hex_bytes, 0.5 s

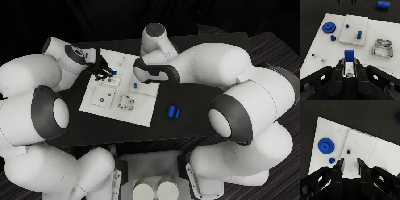R -20 958 450, -10 100 -2, 10 -1 -100, 28. L -211 974 448, 58 81 2, -2 3 -100, 16. Camera 1091, -1 95 30, 100 1 0

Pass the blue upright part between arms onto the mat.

8038049C88098A0803AB15268436FD7B863A8ADFFF
